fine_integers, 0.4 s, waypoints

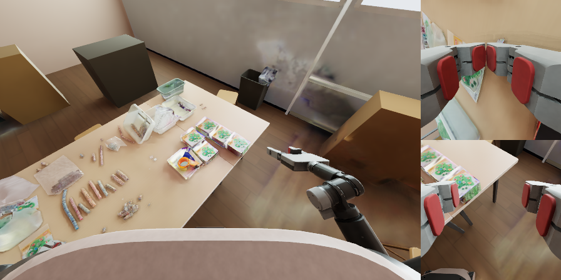R 535 -399 326, 74 1 -67, 0 -100 -1, 105. L 107 844 10, 30 65 -70, -30 -63 -71, 12. Base. Camera 80 -1 1007, 61 0 -79, 0 -100 0
53509,-39857,32604,-28586,33,-12678,10529,10735,84439,1010,-23003,5131,-2096,1230,0,0,0

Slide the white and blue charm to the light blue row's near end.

53479,-39867,32535,-28541,-30,-12682,10600,11187,83479,817,-23076,5253,-2155,1155,-7,-2,-7
